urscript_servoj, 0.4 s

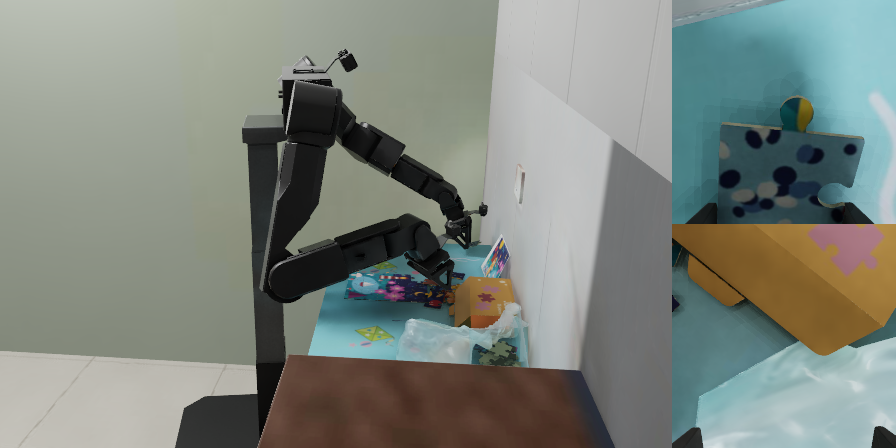R joints 11 19 5 -117 -21 11 74, 417 -200 141, 45 21 -87, 42 -91 -1, 62. L joints 40 -38 -66 59 59 -3 -38, 627 295 35, 39 -16 -91, -40 -91 -1, 45. Torso joints 20. Base. Camera 55 -1615 811, 7 94 -34, 100 -8 0
servoj([0.1992, 0.3271, 0.0850, -2.0480, -0.3652, 0.1963, 1.2893]) # right
rq_move(97) # right
servoj([0.7026, -0.6619, -1.1606, 1.0324, 1.0312, -0.0536, -0.6605]) # left
rq_move(141) # left
set_torso([0.020])
set_base([0.000, 0.000, 0.0000])

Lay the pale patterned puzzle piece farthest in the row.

servoj([0.7026, -0.6517, -1.1606, 1.0069, 1.0283, -0.0605, -0.6493]) # left
rq_move(151) # left
set_base([0.000, 0.000, 0.0001])
